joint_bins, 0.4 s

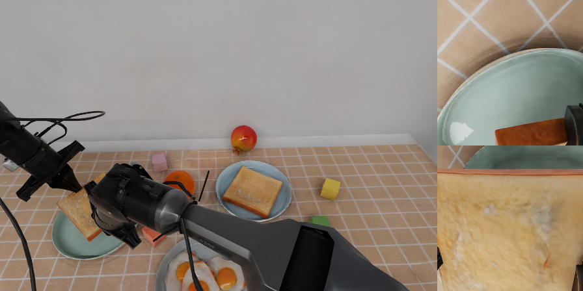R joints 60 150 -137 -8 55 106, 316 235 56, 32 36 -88, -58 -66 -48, 0. L joints 16 116 -81 -25 61 -20, 393 327 73, 11 -33 -94, 72 -62 31, 0. Camera 18 22 544, 73 -1 -68, -1 -100 1

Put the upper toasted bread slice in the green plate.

129 128 140 126 115 132 0 130 136 141 123 109 140 0
